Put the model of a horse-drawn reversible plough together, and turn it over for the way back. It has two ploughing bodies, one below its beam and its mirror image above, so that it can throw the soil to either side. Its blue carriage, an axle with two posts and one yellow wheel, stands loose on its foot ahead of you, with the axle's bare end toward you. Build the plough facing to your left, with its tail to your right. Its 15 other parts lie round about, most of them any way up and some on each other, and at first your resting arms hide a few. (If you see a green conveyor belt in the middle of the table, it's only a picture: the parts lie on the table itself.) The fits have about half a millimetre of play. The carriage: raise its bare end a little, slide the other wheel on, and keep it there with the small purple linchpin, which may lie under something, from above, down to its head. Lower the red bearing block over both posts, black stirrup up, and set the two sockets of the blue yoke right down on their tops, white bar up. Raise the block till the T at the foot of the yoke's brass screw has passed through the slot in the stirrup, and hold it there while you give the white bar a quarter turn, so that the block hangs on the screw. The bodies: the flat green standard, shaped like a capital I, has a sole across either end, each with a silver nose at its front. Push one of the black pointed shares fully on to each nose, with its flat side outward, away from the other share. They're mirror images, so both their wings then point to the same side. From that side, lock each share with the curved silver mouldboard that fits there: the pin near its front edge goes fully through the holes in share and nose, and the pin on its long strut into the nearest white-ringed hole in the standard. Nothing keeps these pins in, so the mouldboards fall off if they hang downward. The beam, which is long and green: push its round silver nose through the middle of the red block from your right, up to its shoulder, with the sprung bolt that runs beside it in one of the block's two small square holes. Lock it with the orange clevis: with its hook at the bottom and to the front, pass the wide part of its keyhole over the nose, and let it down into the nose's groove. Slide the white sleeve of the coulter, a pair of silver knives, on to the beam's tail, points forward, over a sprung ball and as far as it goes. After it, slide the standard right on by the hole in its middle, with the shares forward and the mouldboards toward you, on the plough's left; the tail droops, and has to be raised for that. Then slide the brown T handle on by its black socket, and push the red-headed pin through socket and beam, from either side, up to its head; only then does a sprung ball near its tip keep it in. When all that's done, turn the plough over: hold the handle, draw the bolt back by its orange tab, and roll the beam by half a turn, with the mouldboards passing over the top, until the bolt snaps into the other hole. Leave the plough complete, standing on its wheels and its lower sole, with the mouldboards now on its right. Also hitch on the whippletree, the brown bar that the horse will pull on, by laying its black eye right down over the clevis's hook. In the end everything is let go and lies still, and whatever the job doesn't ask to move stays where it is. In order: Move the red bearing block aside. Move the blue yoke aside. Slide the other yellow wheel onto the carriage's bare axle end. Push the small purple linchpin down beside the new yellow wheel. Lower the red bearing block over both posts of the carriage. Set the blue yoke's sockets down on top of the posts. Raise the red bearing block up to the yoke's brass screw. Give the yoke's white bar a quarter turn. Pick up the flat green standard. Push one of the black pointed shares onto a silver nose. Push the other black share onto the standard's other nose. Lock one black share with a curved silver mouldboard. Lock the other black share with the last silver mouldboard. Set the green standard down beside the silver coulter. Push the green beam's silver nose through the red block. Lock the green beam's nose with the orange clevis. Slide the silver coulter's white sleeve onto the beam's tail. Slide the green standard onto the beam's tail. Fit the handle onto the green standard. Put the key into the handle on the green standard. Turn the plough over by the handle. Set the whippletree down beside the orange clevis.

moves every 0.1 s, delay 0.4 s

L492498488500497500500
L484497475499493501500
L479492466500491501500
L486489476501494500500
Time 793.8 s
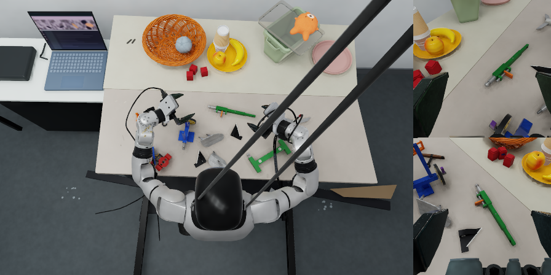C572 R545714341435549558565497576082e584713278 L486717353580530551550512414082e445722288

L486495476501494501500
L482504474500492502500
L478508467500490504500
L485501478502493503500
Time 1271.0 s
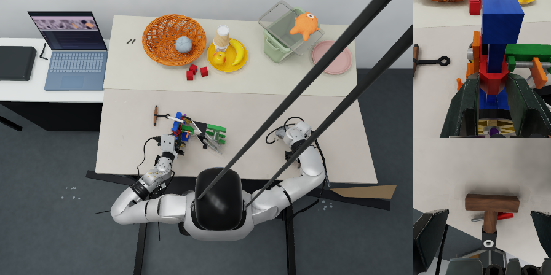C572 R593754313521594472575503567081e582695286 L474740334524534591597494477022e433719257

R500498502
hold
hold
hold
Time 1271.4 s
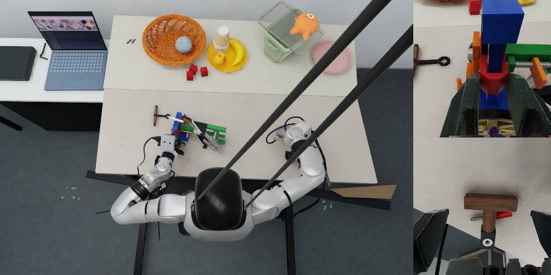C572 R593753313521594472575503566081e582695286 L474740334524534591597494477022e433719257

hold
R501503499499500499495
R502505498498501497495
R503507496498501495500
R505507495498502495500
R505508495499501497500
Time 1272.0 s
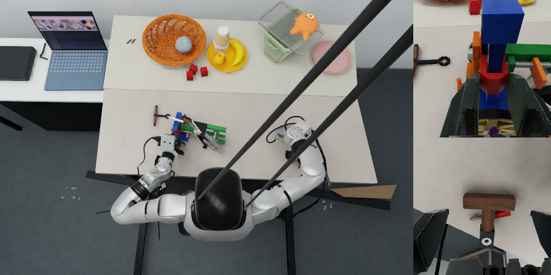C572 R593753314521594473575502566080e582695286 L474740334524534591597494477022e433719257

R503509496
R503509497
R501507499
R501507498
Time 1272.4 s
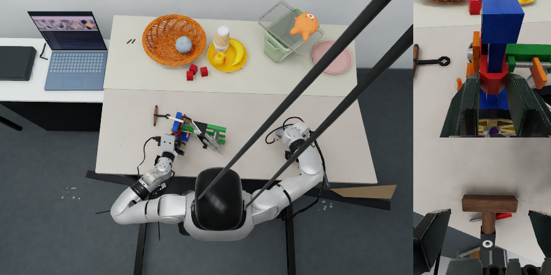C572 R594755313525592471576500565077e581696287 L474740334524534591597494477022e433719257

R501508497
R501509497
R501508498
R500505499500500501460
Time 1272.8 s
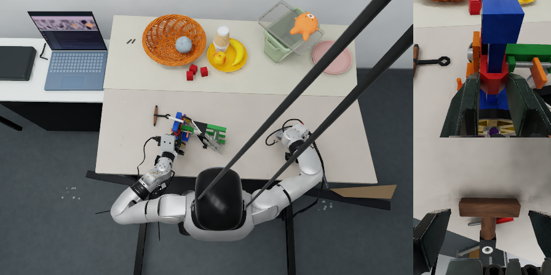C572 R595757312526592470576500565077e581697287 L474740334524534591597494477022e433719257

R500503499500500501460
R500502499500500500460
R500502499500501500460
R500502499500501500460
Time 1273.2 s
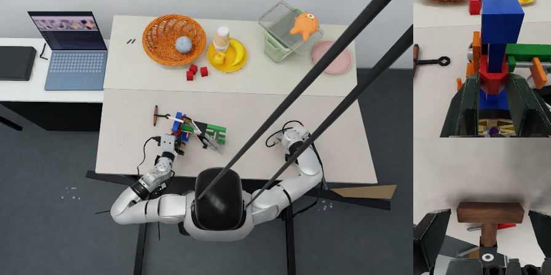C572 R595759312526592470576500565070e582698287 L474740334524534591597494477022e433719257

R499502499500500501460
R499502499
hold
hold
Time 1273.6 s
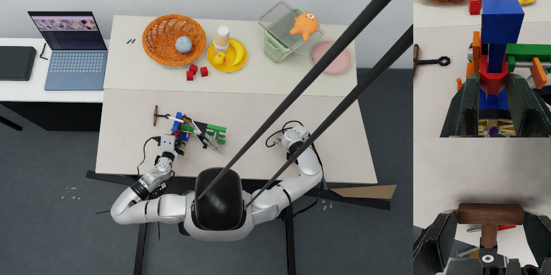C572 R595760312526592471576499565060e582698287 L474740334524534591597494477022e433719257

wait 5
R499488501500497501490
R498475504501493503490
R493478514503481508490
R491490522505470511490
R486500529506463514490
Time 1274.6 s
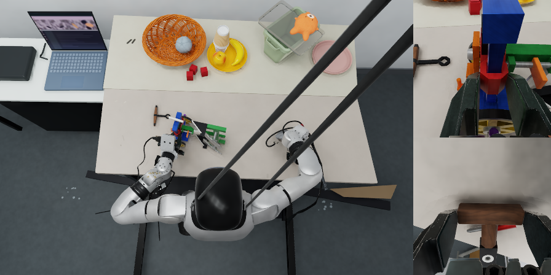C572 R595759312526592471576499565060e582698287 L474740334524534591597494477022e433719257

R484500533508461515490
R486500533508461515490
R485500533508461516490
R488507526507469513490
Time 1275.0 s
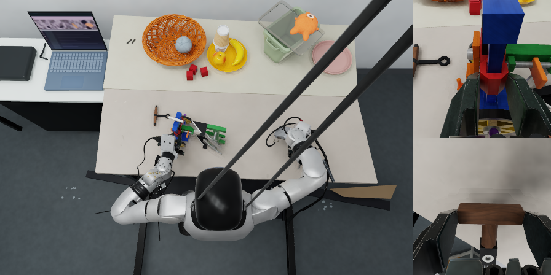C572 R592754317521596480558504581060e583694285 L474740334524534591597494477022e433719257

R492514519506477509490
R496511510504488505490
R498504506502495502490
R501498502
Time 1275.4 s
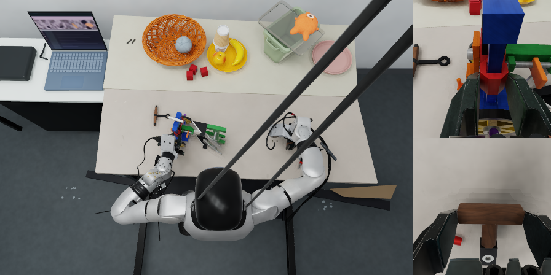C572 R587755328509600495516503599060e582695286 L474740334524534591597494477022e433719257

R500499501
R500498501
R500498501
R500498501
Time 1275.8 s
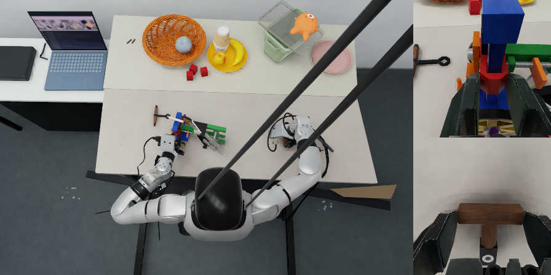C572 R585759331503600499502501600060e581699288 L474740334524534591597494477022e433719257

R500498502
hold
R501501501
R500505500501499499490
R500507500
R499509499
R500507499
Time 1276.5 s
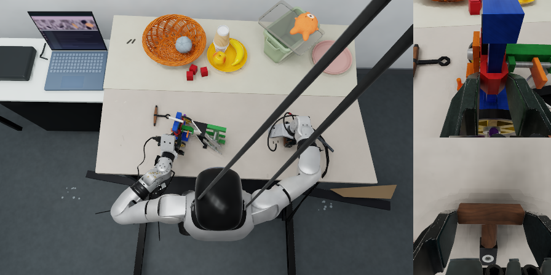C572 R585758332503600500502500600060e581699288 L474740334524534591597494477022e433719257

R501505498
R501504498
R501503498
R501503497
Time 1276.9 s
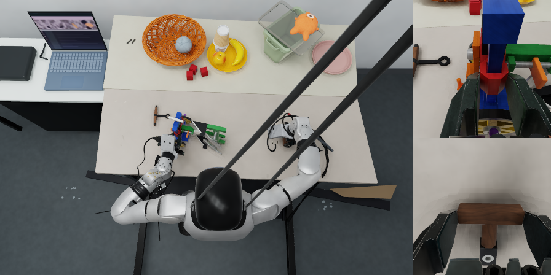C572 R585760332503600502501498600060e581699288 L474740334524534591597494477022e433719257

R501503497
R500503498
hold
hold
hold
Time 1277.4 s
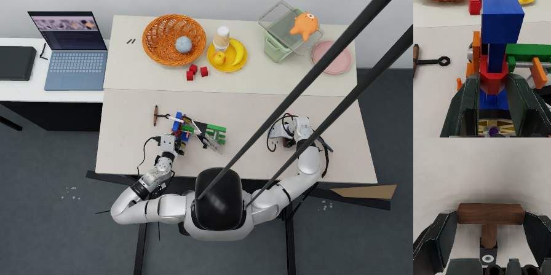C572 R585760332504600501501499600060e581699288 L474740334524534591597494477022e433719257

R500501500500500499517
R500501500500500499517
R500501500500500500515
R500499500
hold
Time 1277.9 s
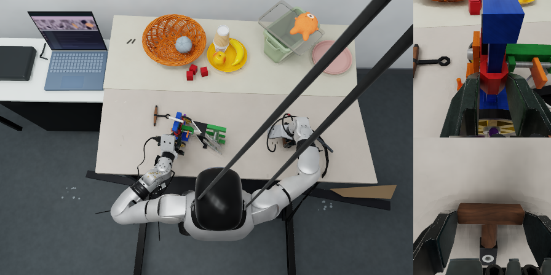C572 R585760332504600501501499600060e581699288 L474740334524534591597494477022e433719257

hold
hold
R500497500
R500495500
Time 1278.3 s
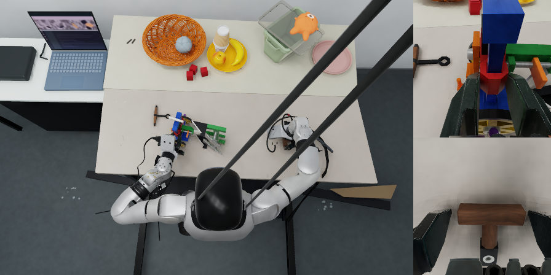C572 R586761332505600501501499600075e581700288 L474740334524534591597494477022e433719257

R499488500
R499480501
R498474502
R497474501
R497483501
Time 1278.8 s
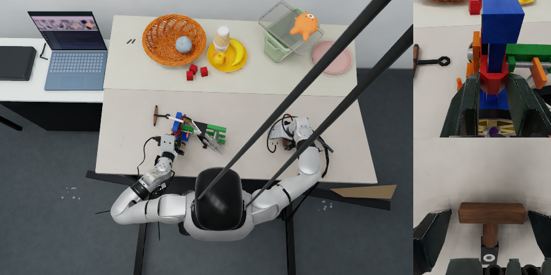C572 R586760332505600501500499600075e581699288 L474740334524534591597494477022e433719257

R497492501
R497497501
R497497502
R498497502
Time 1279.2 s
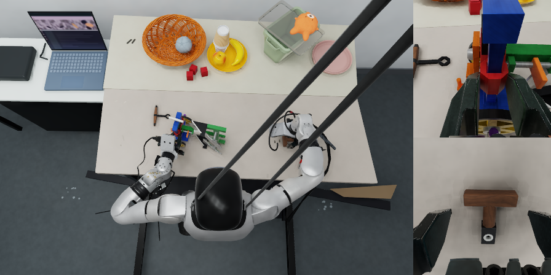C572 R586753332505600501500499600075e582696287 L474740334524534591597494477022e433719257

R499497502
R499498502
hold
hold
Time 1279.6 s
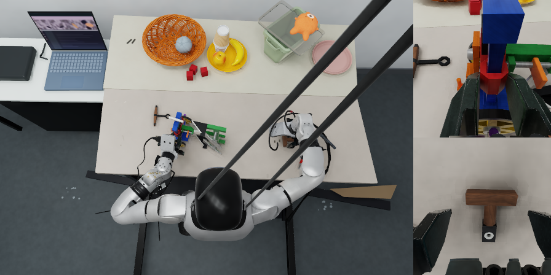C572 R585752331505600500500500600075e582695286 L474740334524534591597494477022e433719257

hold
hold
R500491501513500507506
R501482502526500514506
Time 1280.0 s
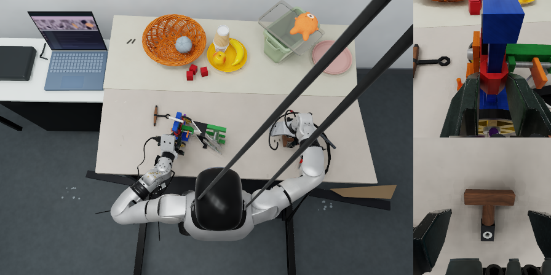C572 R585751332505600501500499600075e583694285 L474740334524534591597494477022e433719257

R500475502535500520500
R492474507537497522500
R490473509538498523500
R493472508539501523500
R495473506538505524500
R499476504536508525500
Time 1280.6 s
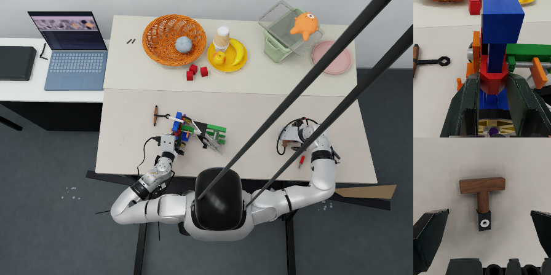C572 R589746331491595529506472596081e587690275 L474740334524534591597494477022e433719257

R501479504534511526500
R505482502533514526500
R505487500530517527500
R507489499528519527500
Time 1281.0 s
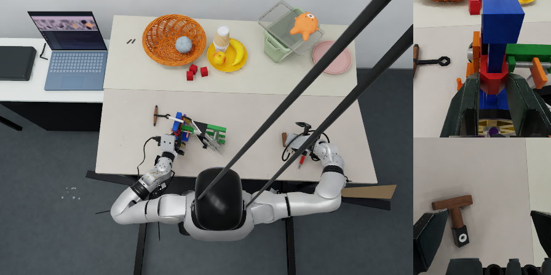C572 R586738333469568566522438575081e589689267 L474740334524534591597494477022e433719257

R508492499525521527500
R509496498522523527500
R509498497519525527500
R508500497517526527500
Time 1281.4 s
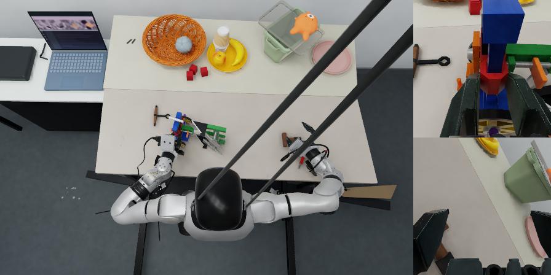C572 R587733335467527590555428542081e590695266 L474740334524534591597494477022e433719257

R508504497514528527500
R507507496511530527500
R507509495508531527500
R507511495505532526500
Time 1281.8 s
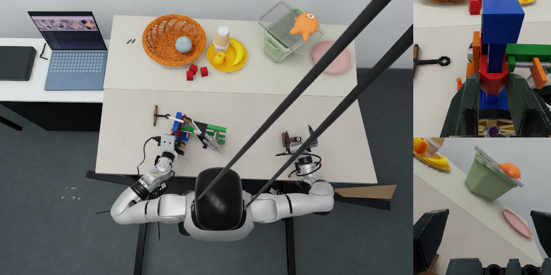C572 R590730335491493599584445503081e590703266 L474740334524534591597494477022e433719257

R507515495503533526500
R506516496501533526500
R506520495498534525500e488526507
R506522494495535524500e485528509
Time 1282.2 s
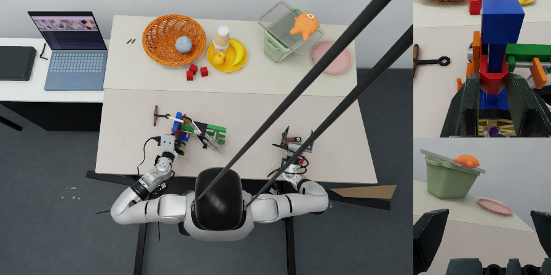C572 R592731335526482595591472469081e589709267 L474740334524534591597494477022e433719257

R506523494493535523500
R507522495491535521500
R509522494490535521500
R513519493488536518500
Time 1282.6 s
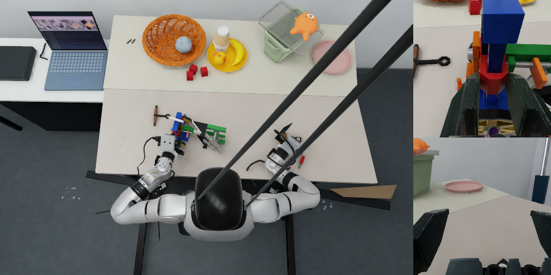C572 R595737334570498571571504430081e584718271 L474740334524534591597494477022e433719257

R514519492487535517500
R512521491486535517500
R510515490489523510500
R505508491493511503500
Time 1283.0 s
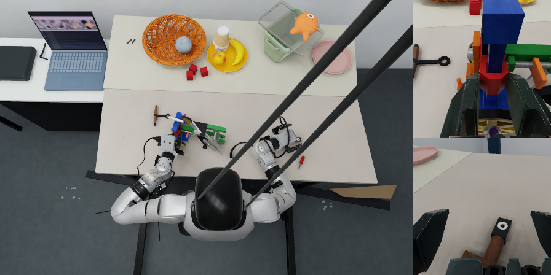C572 R594748333588530536535511407081e570733274 L474740334524534591597494477022e433719257

R504499495498502497500
R499496501500499497500
R497495502501498497500
R497495503501498497500
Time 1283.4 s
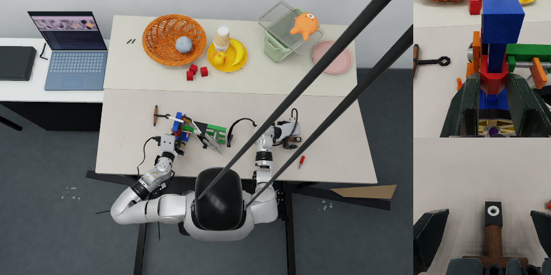C572 R597755331586550500499501400081e554734286 L474740334524534591597494477022e433719257

R497495503501498497500
R498498502
R499498501
hold
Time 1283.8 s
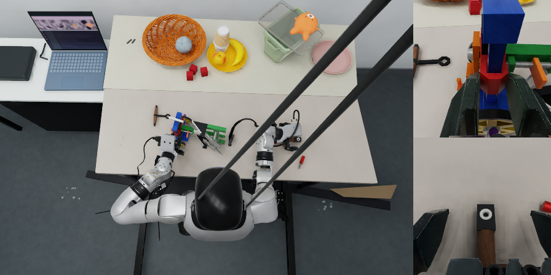C572 R598755330587550497497499400081e554734286 L474740334524534591597494477022e433719257

hold
hold
hold
R500503500500499501460
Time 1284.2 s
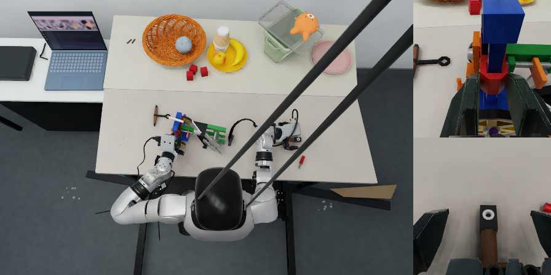C572 R598754331588548499499500400081e554735286 L474740334524534591597494477022e433719257

R500506501500499501460
R501508501500499501467
R502509501500500501486
R503508501500500501495e490501502
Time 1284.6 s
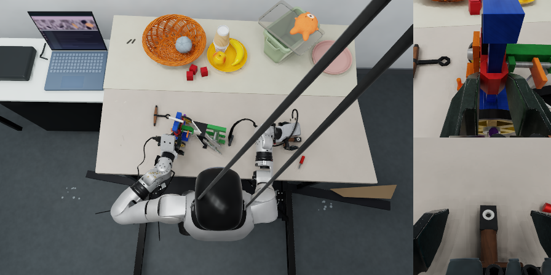C572 R598754331588548499499500400075e554735286 L474740334524534591597494477022e433719257

R504508501e489501502
R506506500
R509504500
R505505501
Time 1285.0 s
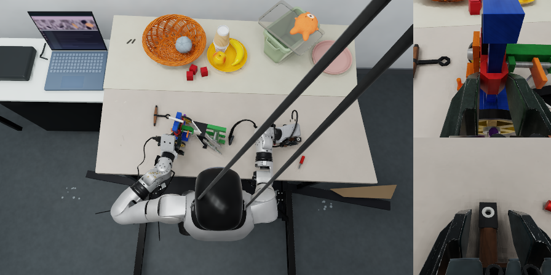C572 R598757331587549499499500400036e554735285 L474740334524534591597494477022e433719257

R505505502
R505504502
R504502501501500499465e495499503
R502501501500500500465e494500502
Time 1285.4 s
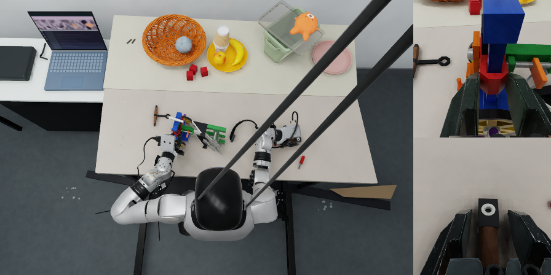C572 R599759330587549499499499400035e552735286 L474740334524534591597494477022e433719257

R501501500500500500479
R501501501500499501482
R500501501500499501482
R499501501500499501482
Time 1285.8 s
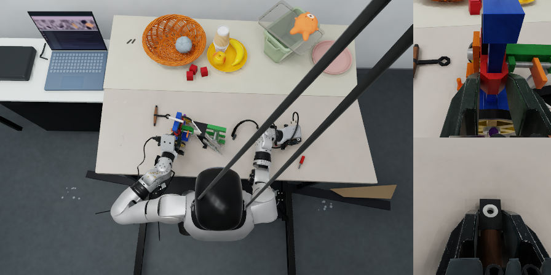C572 R600761331587548499499500400020e551735286 L474740334524534591597494477022e433719257

hold
hold
hold
hold
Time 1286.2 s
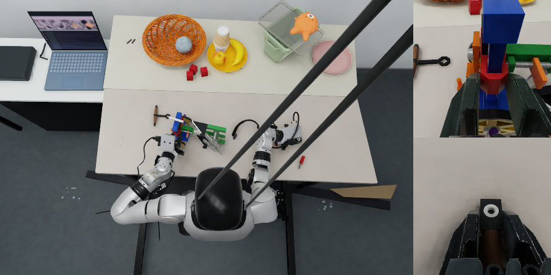C572 R601761331587549499499500400019e550735286 L474740334524534591597494477022e433719257

R498485500499498498490 L499500501500504501490
R496470500499497497490 L499499501500509501490
R485457499497487486490 L498499501500507501490
R473454500496477477490 L499499501500503500490
R465453500495470470490e488520461
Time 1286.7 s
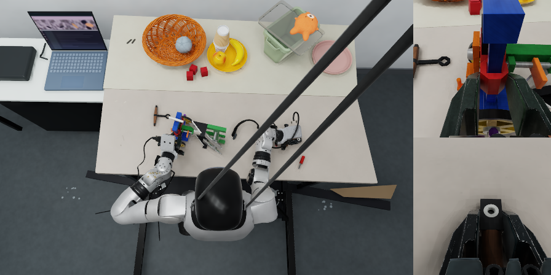C572 R600760331587549500500500400019e550736285 L474740334524534591597494476022e433719257

R462450503496469469490e492515462
R462450501496470469490
R464450500497470468490
R460453500496468469490
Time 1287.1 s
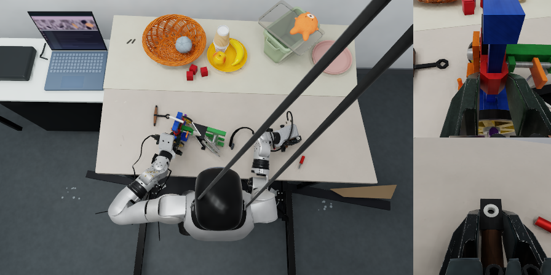C572 R596749329593535514517493402019e550740278 L473740334530535589595496470022e432716257

R459457499496468470490
R459463498495469471490
R460470497495470471490
R461480496495471471490
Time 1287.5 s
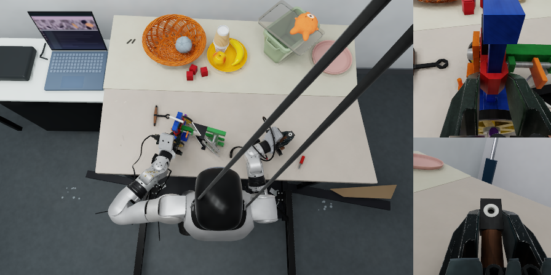C572 R584734329588503548547476415019e553743265 L473740334530535589595496470022e432716257

R462488495496471471490
R462497495496470472490
R462503494496470472490
R462510494496470473490
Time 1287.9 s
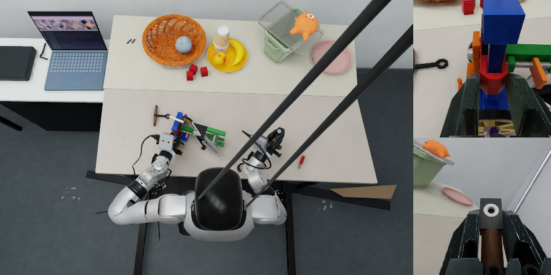C572 R572722330564482575562454436019e565740257 L473740334530535589595495470022e432716257

R463516495496470472490
R463521495496470472490
R463523494496470471490
R463523494496470471490
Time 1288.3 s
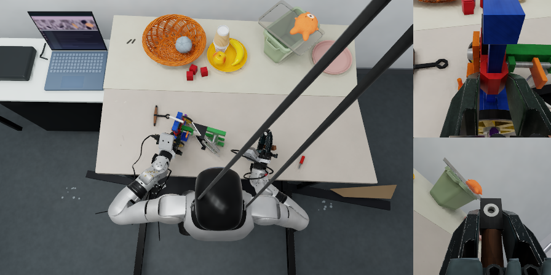C572 R557721328517472594557425467019e580727253 L473740334530535589595495470022e432716257

R463524493495470470490
R463525494495470471490
R463526494495471471490
R468519499497481480490
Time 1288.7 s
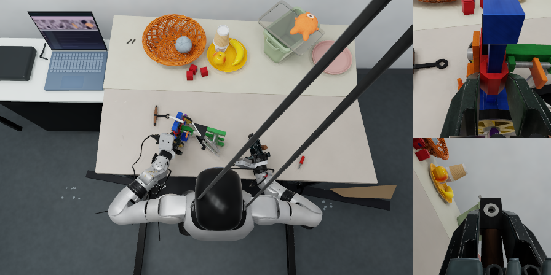C572 R543728327473479594536407490019e586718256 L473740334530535589595495470022e432716257

R473511503498491489490
R485504505500498496490
R496500504
R502498503
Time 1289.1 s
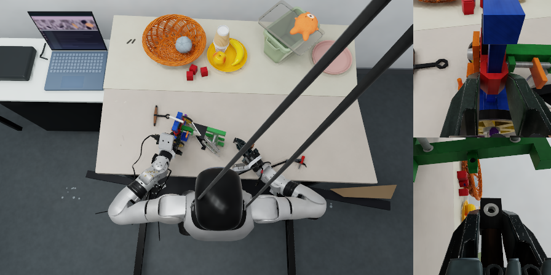C572 R528736325437499578505400503019e588713263 L473740334530535589595495470022e432716257

R503497503
R503497503
R503496504
R503497504
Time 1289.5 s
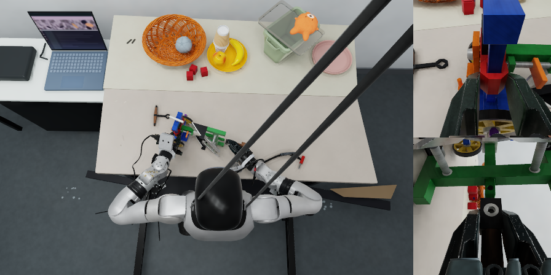C572 R522739325433504574499400505019e586716266 L473740334530535589595495470022e432716257

R503498503
R502499502
hold
hold
hold
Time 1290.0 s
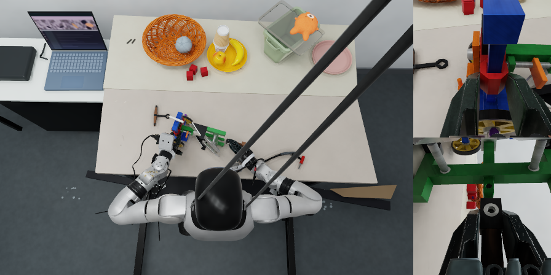C572 R523738325433504574499400504019e586716266 L473740334530535589595495470022e432716257

hold
R497501500500499500490
R494502501501498500490
R493503501
R495503499
R497503499
R498501499
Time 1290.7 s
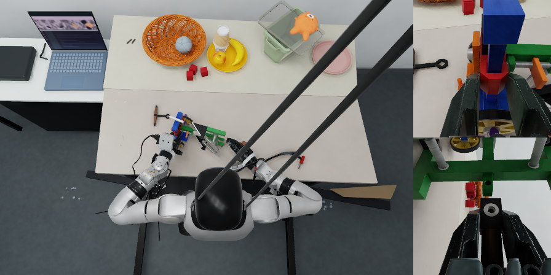C572 R523738326434503575499400503019e586716266 L473740334530535589595495470022e432716257

R498501499
R497501499
R497501499
R498500499
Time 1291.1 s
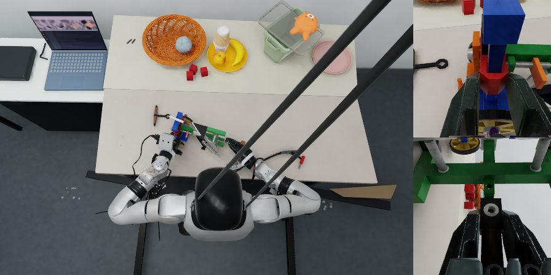C572 R522738326433502574499400502019e586717266 L473740334530535589595495470022e432716257

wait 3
R499500500500499501490
R498500500
R497500501
R497500501
R497501501
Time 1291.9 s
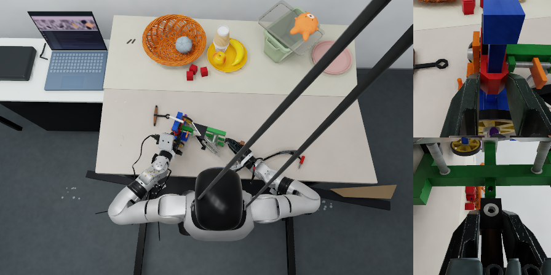C572 R521738326432503574499400502019e586718267 L473740334530535589595495470022e432716257

R498501501
R497500501
R497500501
R497500501
